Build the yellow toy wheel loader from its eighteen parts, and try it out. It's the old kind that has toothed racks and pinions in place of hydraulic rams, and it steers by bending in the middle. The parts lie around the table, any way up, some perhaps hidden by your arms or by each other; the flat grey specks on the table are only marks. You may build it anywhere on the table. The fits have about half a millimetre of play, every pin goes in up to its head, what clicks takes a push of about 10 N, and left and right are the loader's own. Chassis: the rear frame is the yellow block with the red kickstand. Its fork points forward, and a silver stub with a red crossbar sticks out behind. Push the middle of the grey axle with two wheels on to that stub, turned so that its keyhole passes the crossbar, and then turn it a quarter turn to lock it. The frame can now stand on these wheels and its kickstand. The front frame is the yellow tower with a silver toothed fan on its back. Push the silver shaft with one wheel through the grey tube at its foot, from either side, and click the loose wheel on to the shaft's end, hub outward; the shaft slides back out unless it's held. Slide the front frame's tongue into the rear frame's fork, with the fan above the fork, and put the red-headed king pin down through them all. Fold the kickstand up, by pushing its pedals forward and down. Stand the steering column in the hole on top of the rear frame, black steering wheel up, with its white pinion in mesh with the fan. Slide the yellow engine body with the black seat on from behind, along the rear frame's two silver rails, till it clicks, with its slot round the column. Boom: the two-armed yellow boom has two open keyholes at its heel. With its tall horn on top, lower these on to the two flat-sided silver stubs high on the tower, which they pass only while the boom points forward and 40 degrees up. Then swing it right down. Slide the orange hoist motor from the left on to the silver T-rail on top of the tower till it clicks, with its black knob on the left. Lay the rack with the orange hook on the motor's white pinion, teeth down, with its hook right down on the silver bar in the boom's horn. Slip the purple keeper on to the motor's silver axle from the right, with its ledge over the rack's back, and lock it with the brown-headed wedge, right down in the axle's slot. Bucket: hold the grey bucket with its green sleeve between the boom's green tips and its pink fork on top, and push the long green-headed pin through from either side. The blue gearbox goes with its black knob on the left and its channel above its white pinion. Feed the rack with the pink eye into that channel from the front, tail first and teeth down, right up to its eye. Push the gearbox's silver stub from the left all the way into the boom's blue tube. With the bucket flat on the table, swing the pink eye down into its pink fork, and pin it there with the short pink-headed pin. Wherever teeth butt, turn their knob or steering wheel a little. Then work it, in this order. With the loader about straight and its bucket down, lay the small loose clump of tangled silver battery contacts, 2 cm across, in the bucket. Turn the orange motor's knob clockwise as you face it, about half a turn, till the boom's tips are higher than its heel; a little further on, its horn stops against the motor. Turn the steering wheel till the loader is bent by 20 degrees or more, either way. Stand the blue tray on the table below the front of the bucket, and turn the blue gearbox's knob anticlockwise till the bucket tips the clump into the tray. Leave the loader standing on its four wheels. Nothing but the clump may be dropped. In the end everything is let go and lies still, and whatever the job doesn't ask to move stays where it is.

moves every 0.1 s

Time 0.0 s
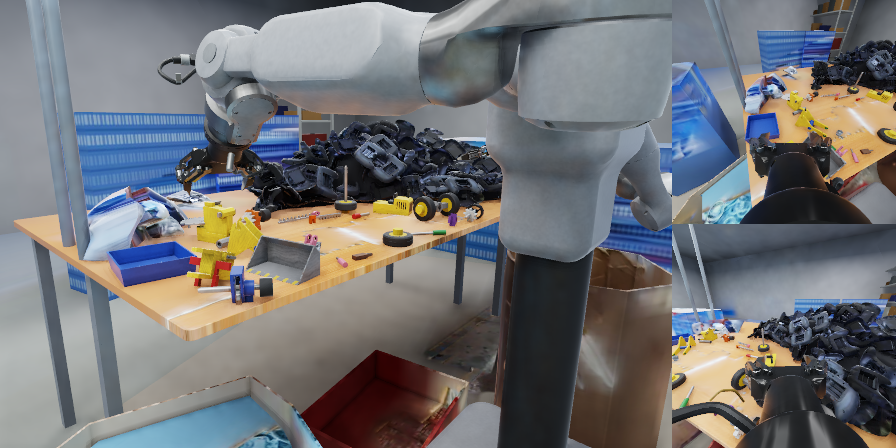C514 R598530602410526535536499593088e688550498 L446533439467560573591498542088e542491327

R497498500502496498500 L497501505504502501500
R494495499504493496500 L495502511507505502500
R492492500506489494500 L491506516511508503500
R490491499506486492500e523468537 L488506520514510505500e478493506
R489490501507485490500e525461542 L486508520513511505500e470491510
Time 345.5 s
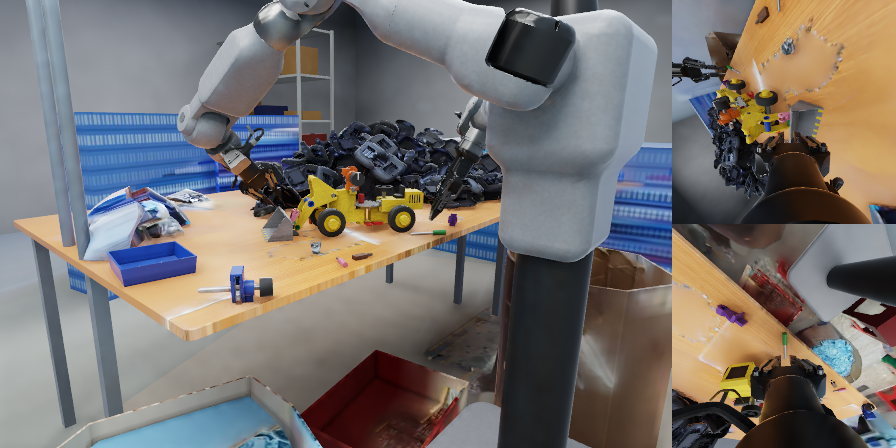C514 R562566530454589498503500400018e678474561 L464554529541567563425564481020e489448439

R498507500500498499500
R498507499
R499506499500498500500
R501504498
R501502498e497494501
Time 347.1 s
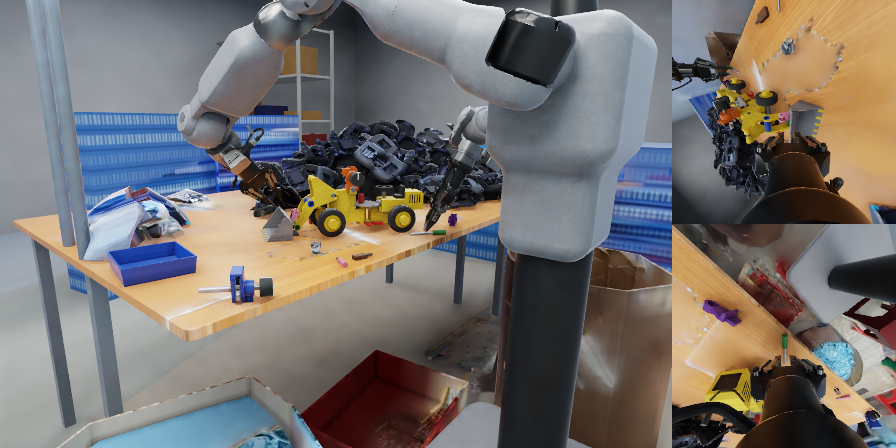C514 R559573530455589497504499400018e666467566 L464554529541567563425564481021e489448439

R498504500
R497505500
R498508500
R498507500e486490503
R499505500500500500481e489490502
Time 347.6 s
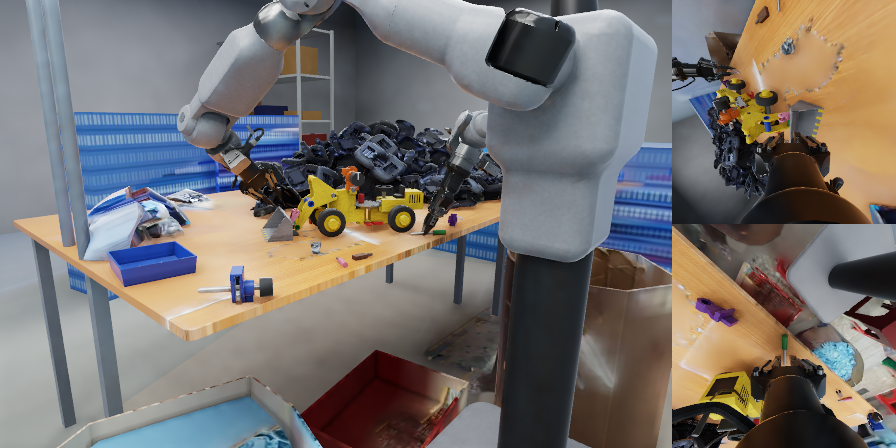C514 R558576529455589497504499400015e662465567 L464554529541567563425564481020e489448439

R500501501501500500481
R501500500500500500489
R501500499500500500494
R500500499500500500494
R500500499500500500494
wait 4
R501496499 L502497500503497498506
R501491499 L504494500506494497506
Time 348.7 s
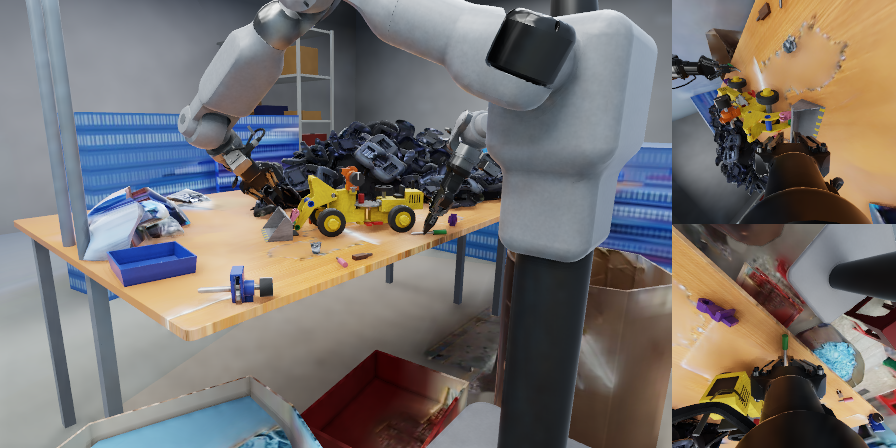C514 R558575530455589497504499400007e660463567 L464553529540564566427565480024e489448437

R499479498499501497494 L506492499509489495500
R498471495498503495494e494477496 L509489500511486493500
R492466490498504495494e481469497 L512489498510486492500
R491468484497506494494 L513489498510487492500
R492480490499503497494 L510492500506492495500
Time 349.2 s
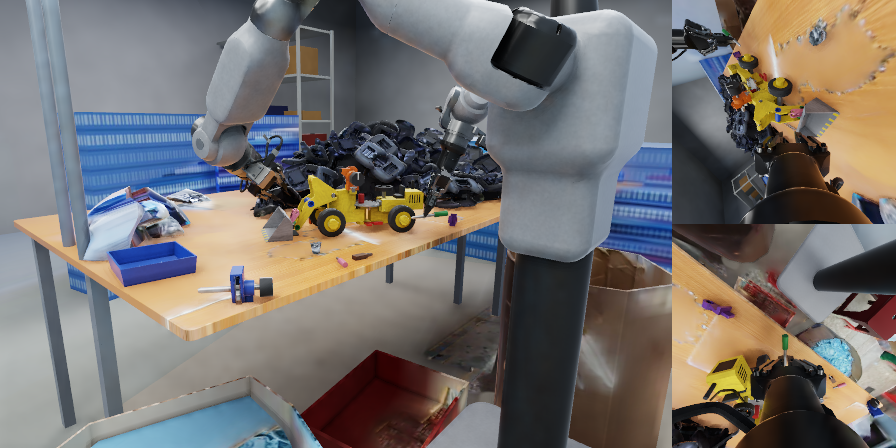C514 R556562524464593495496493400007e654452566 L467548529528548583439576477026e487445424

R490482494499508498494 L509493499506491494500
R489478491497515497494e476470492 L508488501509488492500
R481471492498517499494e475468490 L512489498509486490500
R481472496499518500494 L513488499508486490500
R480474499498518501494 L514486500508486489500
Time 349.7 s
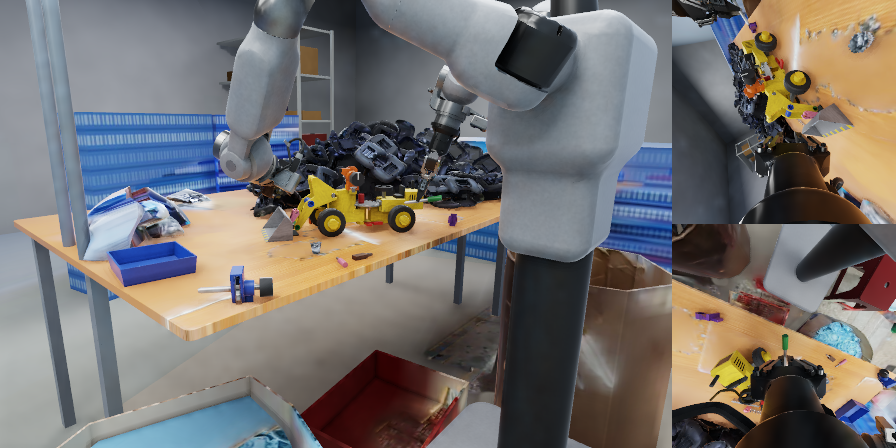C514 R550551519467594500467488406007e643440563 L470543529513533594456587476026e486445413

R478474501499517501494 L514486499507486488500
R476474505499518501494 L515486499506487487500
R475473506499518502494 L515485500507487487500e499507474
R475473510499519503494e488492495 L514485500506487487500e498509475
R475473510499519503494e488495497 L515485500505487486500
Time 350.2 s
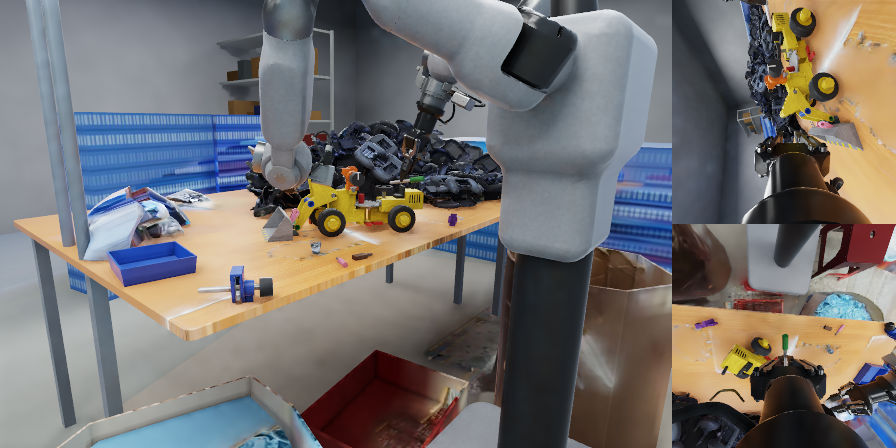C514 R539539521467594508438485423007e635433558 L475536528494522597483596477026e485447402

R475474511499518503493 L515484500505488486500
R474475512500518504494 L516484500505489486500
R473474515500519504493 L515484500505489485500
R474473516500519504493 L516483501504489484500
R473473518501518505493 L516484500504490484500
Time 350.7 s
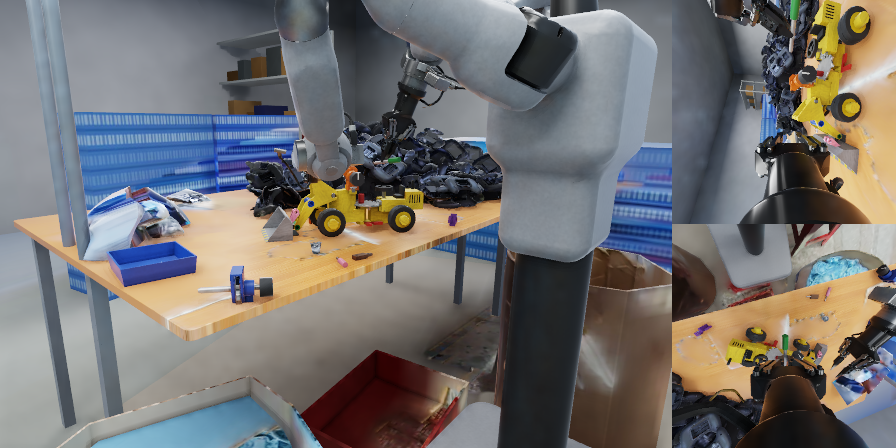C514 R527527528466592519417480448007e628428555 L480529528478519596513598484026e486450394

R473474518501518505493e483498496 L516482501504490484500
R483483511501511503493e489502500 L510489501502494491500
R482485511500510503493 L512489501502496491500
R479482515501514504493 L509488499502493486500
R482484513501511503493 L510488501502495490500
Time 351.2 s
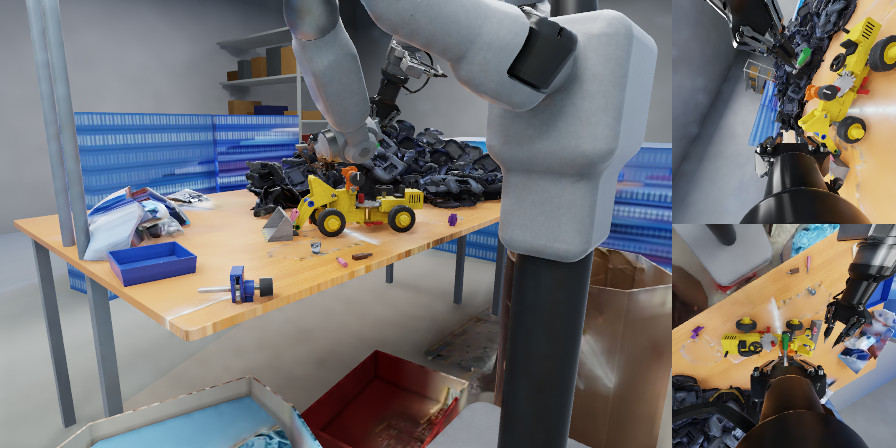C514 R518518535467590529408476468007e621427553 L484524527469522593536593490026e486452390

R482484513502509503493 L510488502502496491500
R477481519503510505493 L509489500502495488500e500507490
R478482517503509505493 L510488501502496490500e500507491
R478483519505506504493 L509489501502496490500
R475483522506504504493 L509490500502496489500
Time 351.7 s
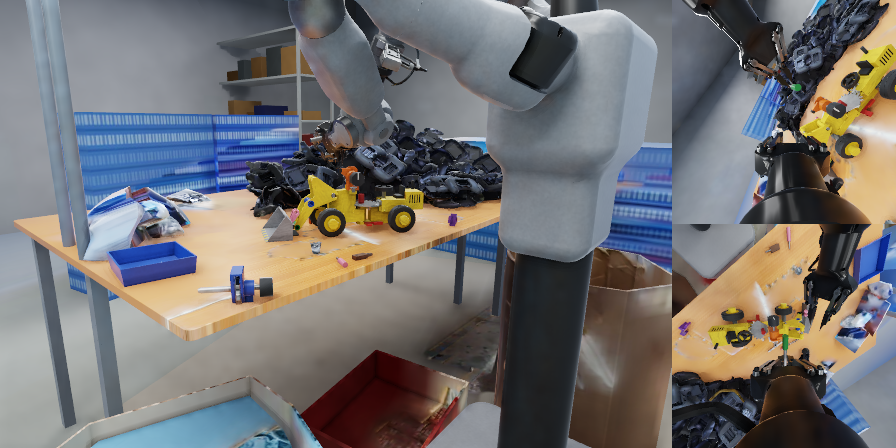C514 R508511542466586539406472479007e615424549 L488519527466526590553585496026e486453387

R473482524506503504493 L509488500502496489500
R483488517504502503493 L506492501501497493500
R493495507 L508488502501497490500
R499499502 L510487500501495484500
R499499501 L512480501503495483500
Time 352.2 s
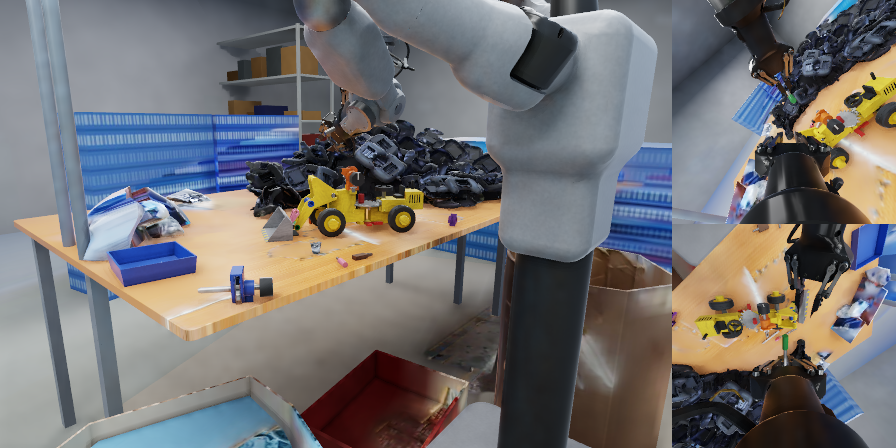C514 R502507547464583543407470480007e612423547 L492516526465534587572570502026e487453384

R499499501 L512481502503495483500
R499499501 L512482502503495483500
L512481502503495483500
L511482502503496482500
L510481503503497482500
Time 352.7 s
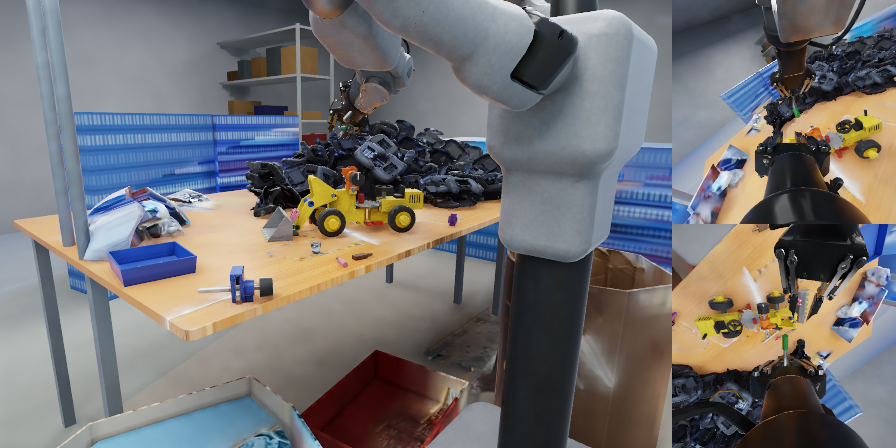C514 R502507548464583543407470480007e612423547 L498510526470543585590542510026e488453382

Re500496496 L508482503503496482500
Re500496496 L507482504504496482500
L506484504504497482500
L504486504503496482500
L504487505503496482500
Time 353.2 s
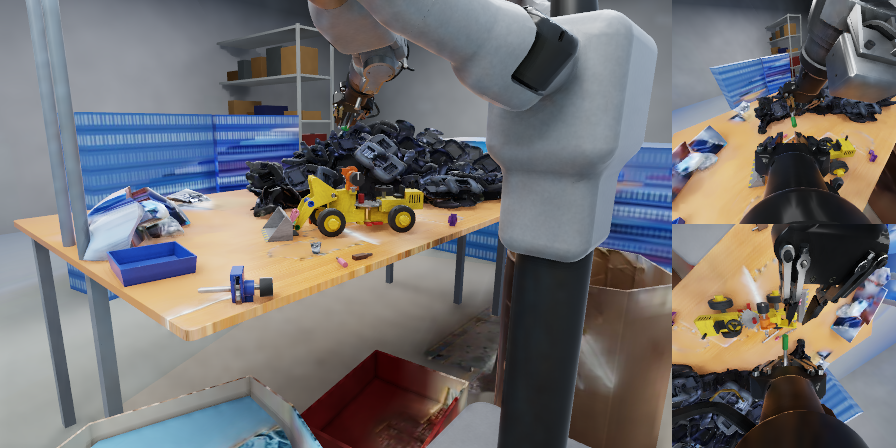C514 R502507548464583543407470480007e612422546 L503505527481549585598509517026e489454379

L504488506504497482500
L502491507504497482500
L500495507504497481500
L498498508503498488500
L495501507501498495500
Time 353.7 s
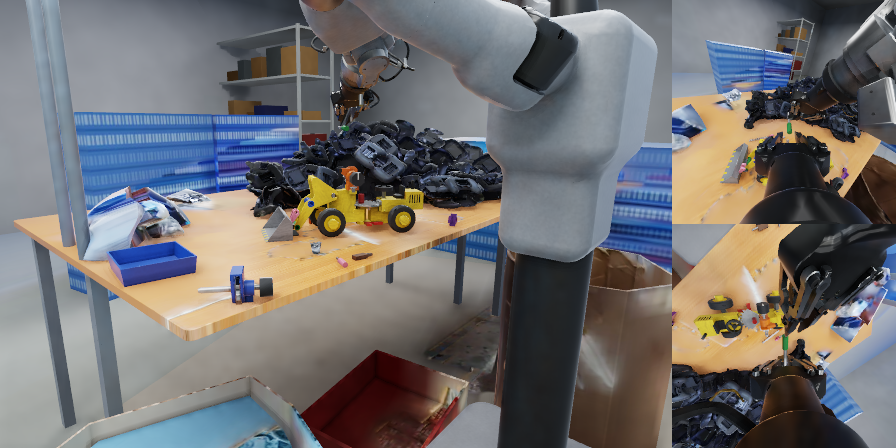C514 R502507548464583543407470480007e612422546 L505503530491549587596481521026e488456378

L498502507500499497500
L498502508501499497500
L498502508
L499502505
L499500503
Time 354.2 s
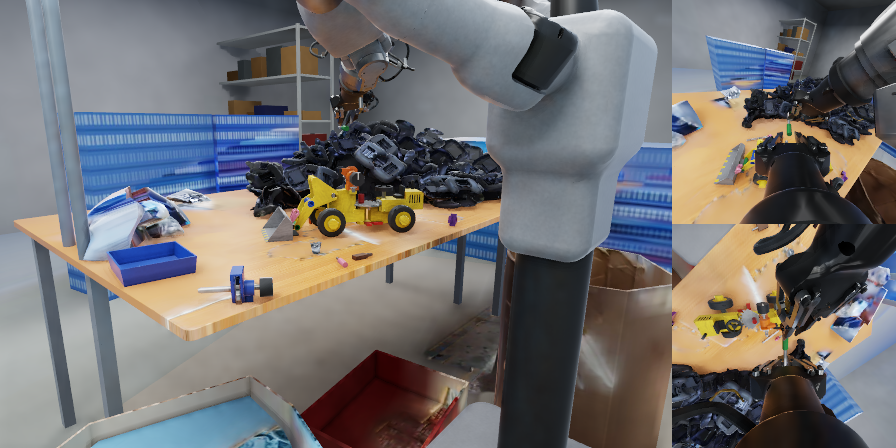C514 R502507548464583543407470480007e612422546 L505504533492549587595478521026e487455382

L498499502
L498499501
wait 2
L499500506500500498500
L499501512
L499500509
L499502507500501499500
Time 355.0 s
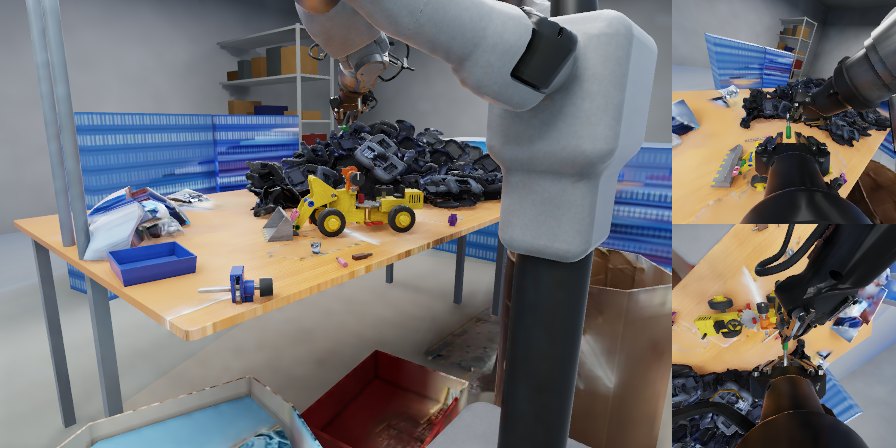C514 R502507548464583543407470480007e612422546 L505505536493549587595477521026e486454385

L498502508
L497503508
L499502505
L499502505
L498502506
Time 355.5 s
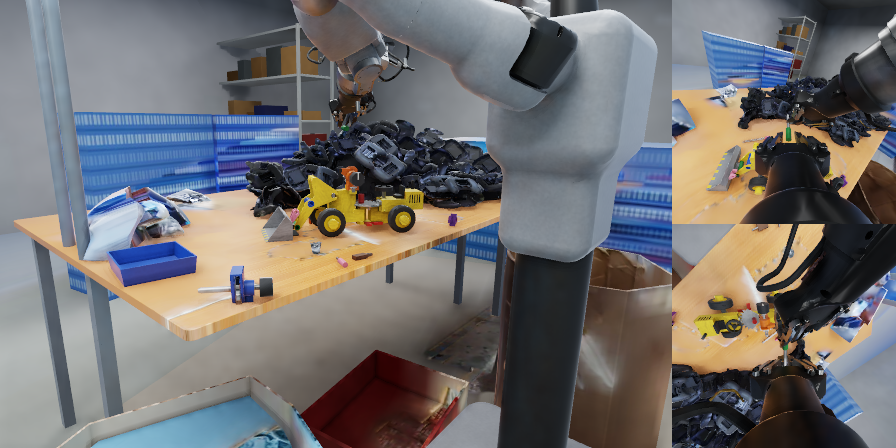C514 R502507548464583543407470480007e612422546 L505506539494549587595476520026e486454388

L498503507
L498503506
L499502504500500500474
L499501502500500500474
L499500501500500500484
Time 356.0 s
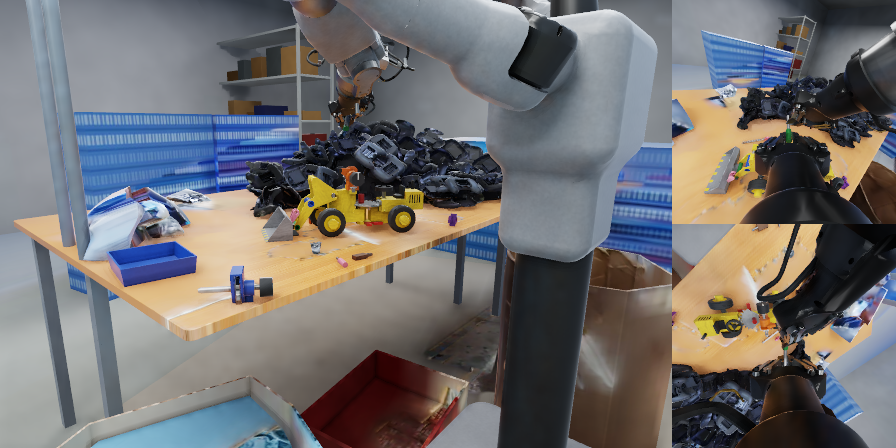C514 R502507548464583543407470480007e612422546 L505507541494549587595476520013e485453390

L499500500501499500488
L499500500501499500488
L499500500500500500488
hold
hold
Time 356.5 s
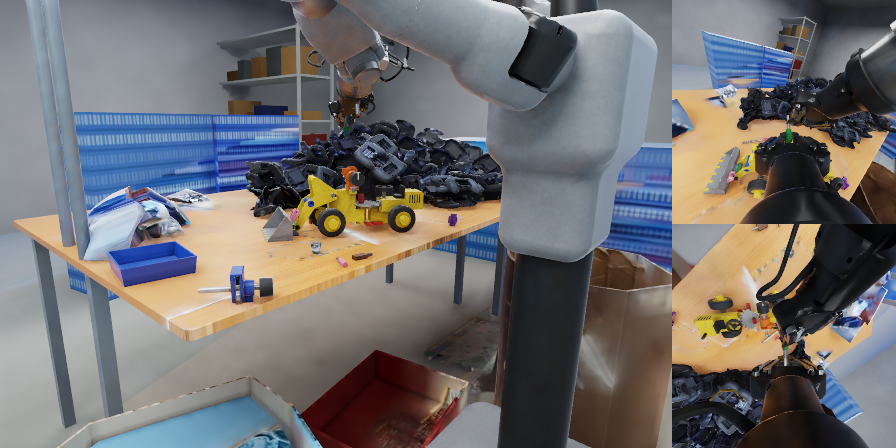C514 R502507548464583543407470480007e612422546 L505507541494549587595476520013e485453390

hold
hold
R500501501500500500517
R500501502500500500517
R500501502500500500514
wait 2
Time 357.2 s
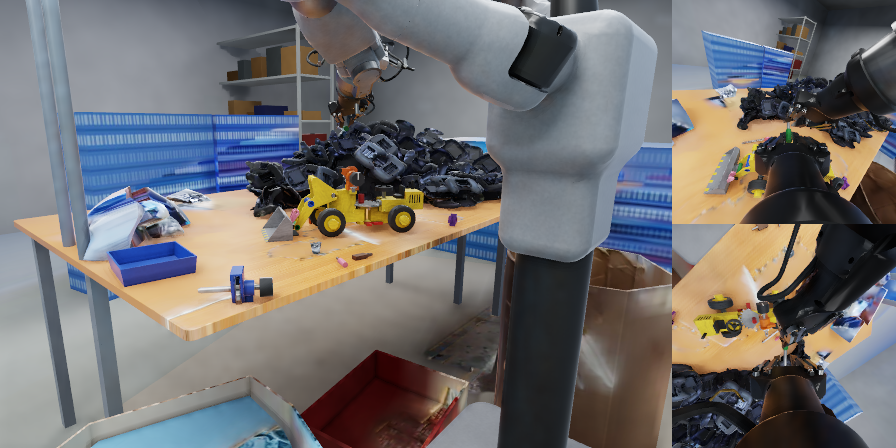C514 R502507548464583543407470480023e612422546 L505507541494549587595476520013e485453390

hold
R503494498
R506487494
R507482490
R507482490
R505489494
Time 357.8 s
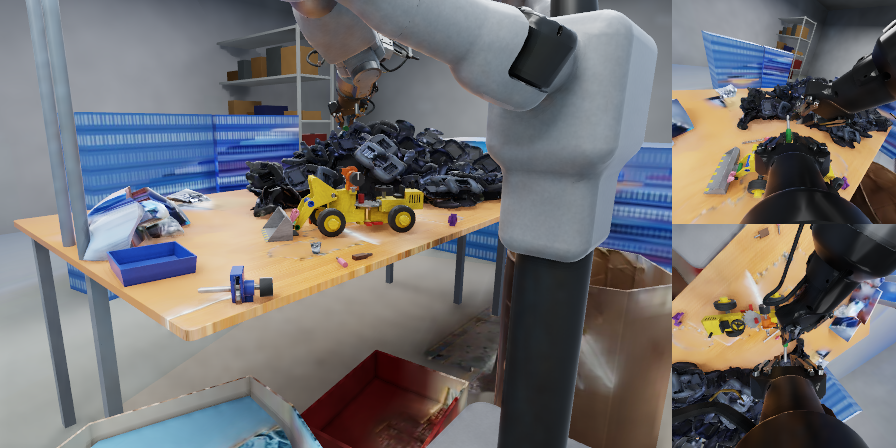C514 R505501545464583544407470480023e614420545 L505507541494549587595476520013e485453390

R502496497
R501500498
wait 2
R503495497
R505491494
R500487500496494506500
